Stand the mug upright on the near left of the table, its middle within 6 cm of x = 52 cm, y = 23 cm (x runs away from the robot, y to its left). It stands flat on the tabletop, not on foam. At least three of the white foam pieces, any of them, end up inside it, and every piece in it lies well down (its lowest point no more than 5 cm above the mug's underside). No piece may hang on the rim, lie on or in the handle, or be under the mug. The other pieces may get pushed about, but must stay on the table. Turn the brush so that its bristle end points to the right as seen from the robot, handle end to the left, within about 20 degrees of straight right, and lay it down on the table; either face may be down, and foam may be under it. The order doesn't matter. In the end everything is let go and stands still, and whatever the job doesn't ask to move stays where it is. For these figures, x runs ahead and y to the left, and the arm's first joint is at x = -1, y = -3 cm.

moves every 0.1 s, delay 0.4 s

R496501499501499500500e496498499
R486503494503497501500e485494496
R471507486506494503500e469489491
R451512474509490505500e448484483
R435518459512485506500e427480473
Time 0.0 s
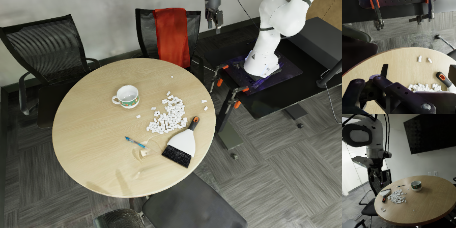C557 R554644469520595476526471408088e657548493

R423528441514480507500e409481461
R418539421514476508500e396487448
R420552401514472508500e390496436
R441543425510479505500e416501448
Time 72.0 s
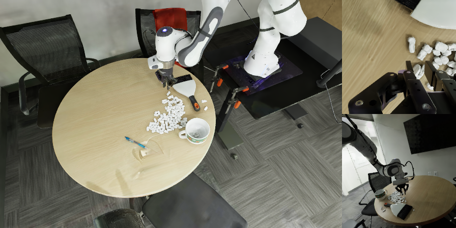C557 R493707431501600500583499444025e579565455

R502498500
R502498501
R502498501
R502498501
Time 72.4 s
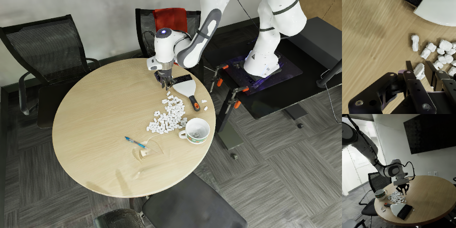C557 R491708431500600500583500444025e577566455

R502498501
R502498501
R502498501
R508508507500495500500
R514517514500491500500
R513516513500491500500
R513522513499490500500
R510524510499490500500
R507522507499491500500
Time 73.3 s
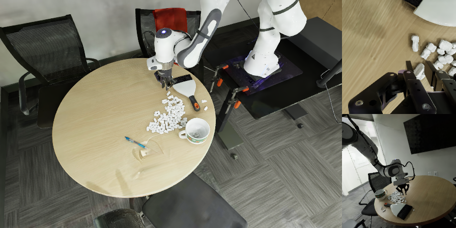C557 R492709432500600501584500445025e577566455

R504521504500494500500
R501519502500496501500
R500518500500497501500
R499518500499497501500
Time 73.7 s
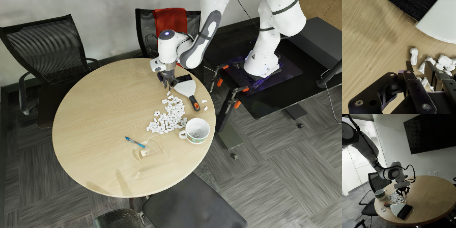C557 R496713435501600500587500451025e576566456

R499515500499497500500
R499515500
R498514500
R497513500
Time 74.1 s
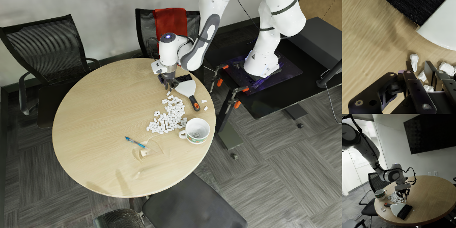C557 R496717436501600501588500453025e575568456

R496514499
R496515499
R495515499
R495513499
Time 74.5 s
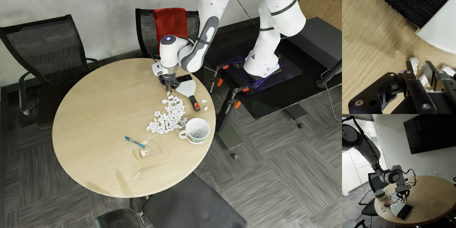C557 R497720436501600501589499454025e573570456

R494510499
R494508499
R494507499
R495507499
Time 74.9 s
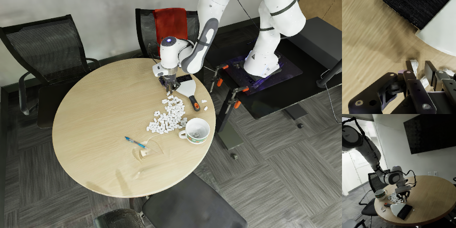C557 R498722436501600501589499454025e572571456

R495507499
R496506499
R497505499
R498503499
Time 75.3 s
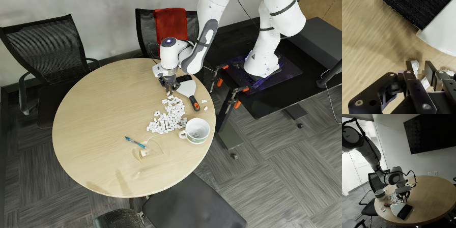C557 R497723436501600501589500454025e572572456

hold
hold
R501498499
R501498500
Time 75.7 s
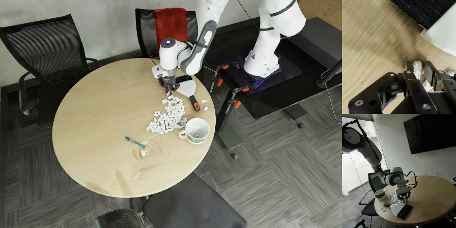C557 R496725436501600500590500456025e571573456

hold
hold
hold
hold
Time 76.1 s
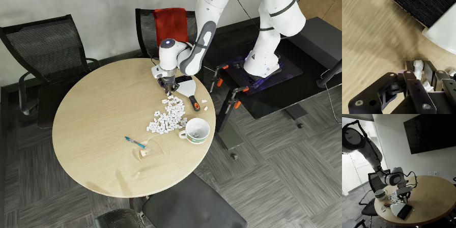C557 R496725436501600500590499455025e570573456

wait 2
R501498500500500500475
R501498500500500500475
R501498500500500500477
R501498500500500500487
R501499500500500500487
R502499500500500500487
hold
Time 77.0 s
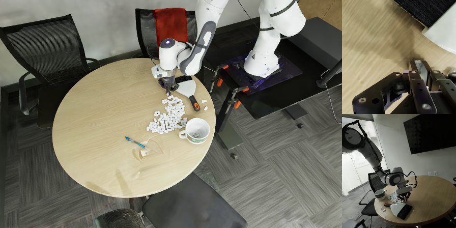C557 R496725436501600500589499455013e571573456

R502500500
R502500500
R502500500
R503484498
R504467496
R509462484
R517462473
R523468465
R527476461
R528481461502502498490
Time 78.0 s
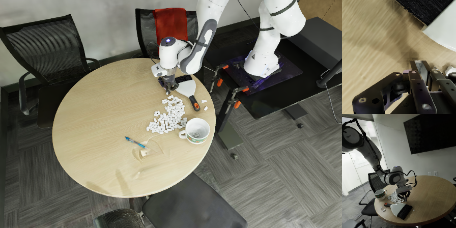C557 R495719435499600499590500456013e573570456

R527484462503502498490
R525484463503502498490
R524484464503501499490
R522484465503501499490
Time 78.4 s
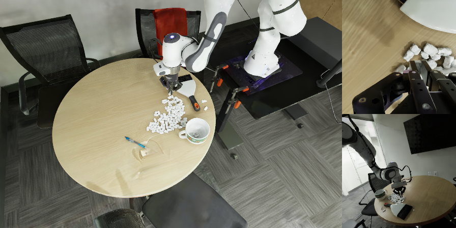C557 R500711424499600498590500457013e579565454

R522484466503501499490
R523483465503501499490
R522483465503501499490
R522484465503501499490
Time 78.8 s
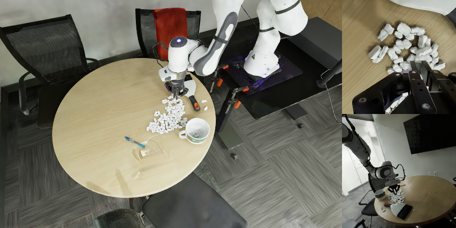C557 R507707411499600497590500456013e585562450

R522484464503502499490
R520485465504502499490
R520486463504502499490
R518488461504501499490
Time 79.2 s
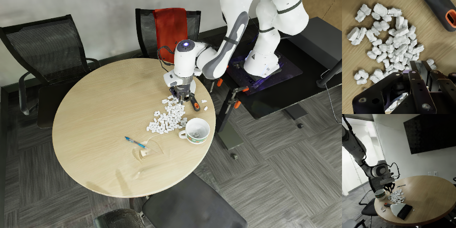C557 R514702399499600497590499457013e589560448

R517490460503501500490
R516493460504501500490
R516496459504501500490
R515498459504502500490
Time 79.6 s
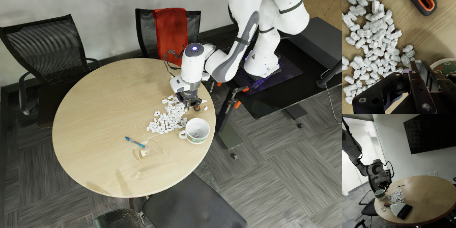C557 R522698387500600497590499456013e593558445

R513507460504502500490
R511517461504502500490
R505531471504501500490
R499540481504501500490
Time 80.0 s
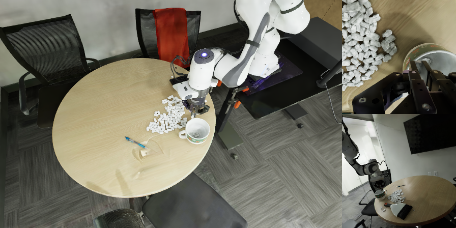C557 R530695374500600497590498457013e596558442

R493542489504501500490
R489539491503502501490
R489532491502502502490
R489526491501501503490
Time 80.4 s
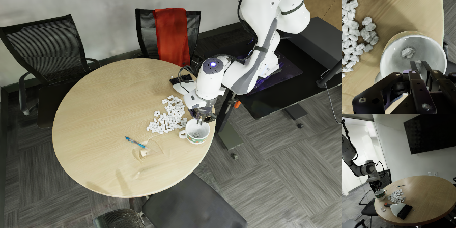C557 R536699365501600498590498457013e596561437

R489522492501501503490
R490519493
R491518493
R491516493
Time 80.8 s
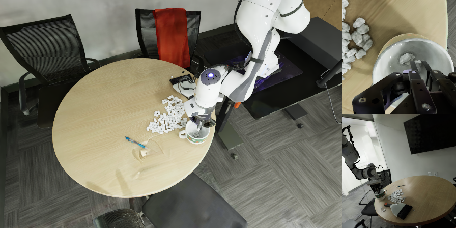C557 R536707365502600499590497456013e593565433

R491516493
R491516493
R491516494
R491514494
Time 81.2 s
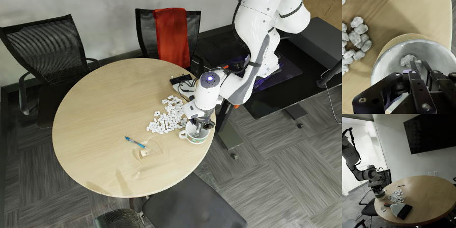C557 R536710364502600499590498456013e592567432

R491511494
R491509494
R491508494
R492508494
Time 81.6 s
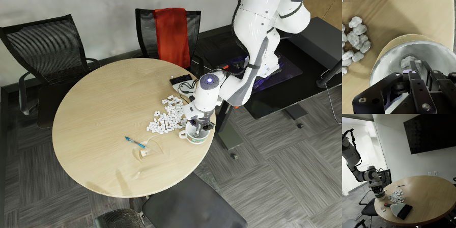C557 R536712364502600499590498456013e591568431

R495507496
R497504498
R498501500
hold
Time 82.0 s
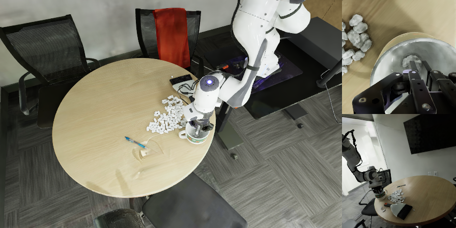C557 R534714363501600499590499456013e590570430

R499498502
R500498502
R501498502
R502498501
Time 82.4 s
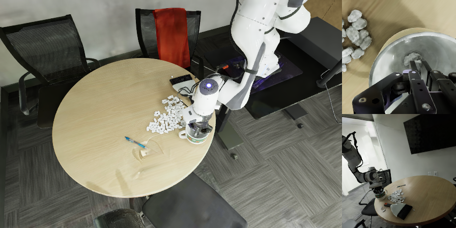C557 R534715362500600500589500455013e590571429

R502498501
R502498501
R502498502
R501498502
R501498502
R501498502500500499514
R502497502500500499514
R502481502500500499514
R502465502500500499507
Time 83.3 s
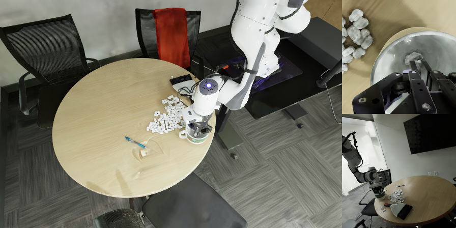C557 R533715362500600500589500455013e590571429

R502444500
R502429499
R502430498
R502437497
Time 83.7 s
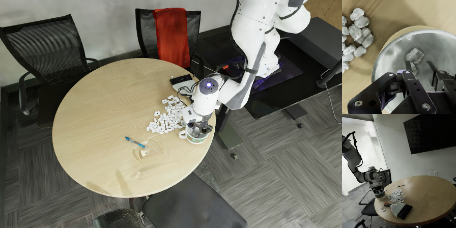C557 R533713362499600499589501455027e591569430

R504461498
R504482498
R504497498
R504504498
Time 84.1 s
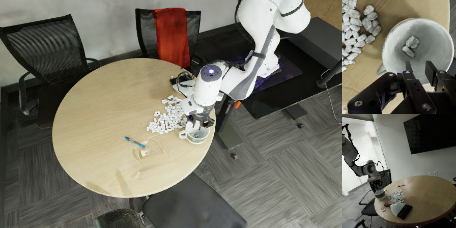C557 R531695361499600499589501455027e595563435

R503505498
R503505498
R502504497
R501503496
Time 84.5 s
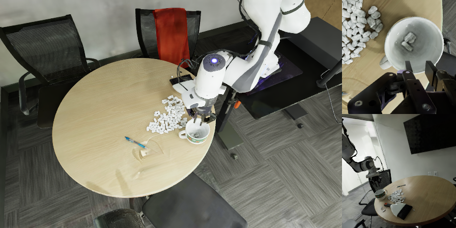C557 R531687360498600499589501455027e598559439

R500502496
R499501496
R498500497
R499500498
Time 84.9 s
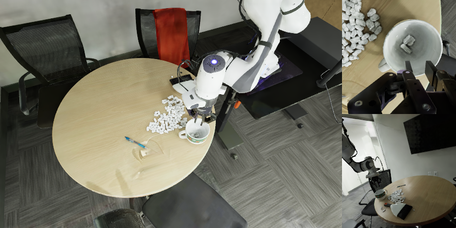C557 R532688361500600500590500455027e598559438

R499499500
hold
hold
hold
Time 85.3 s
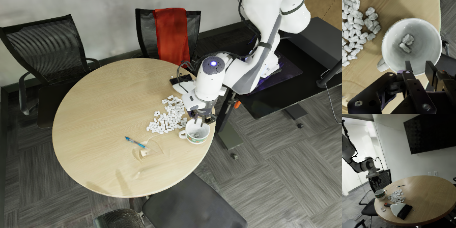C557 R532688360500600500590500455027e598560438

hold
hold
hold
hold
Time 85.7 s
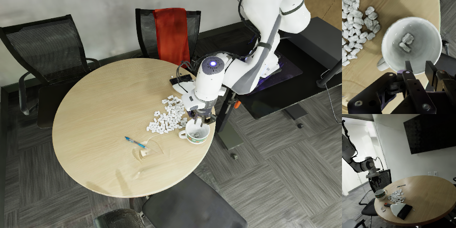C557 R532688360500600500589500455027e598560438

hold
hold
hold
hold
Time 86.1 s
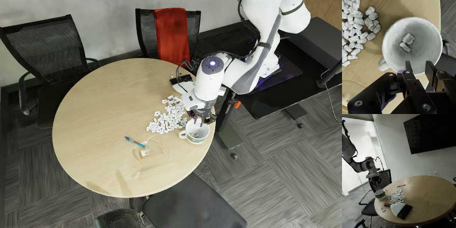C557 R532688360500600500589500455027e597560438

hold
hold
hold
hold
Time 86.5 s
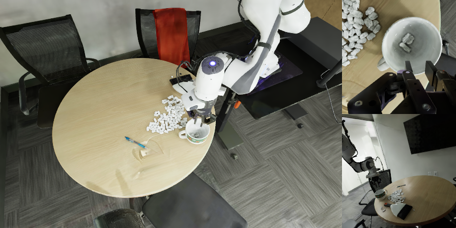C557 R532688360500600500589500455027e597560438

done
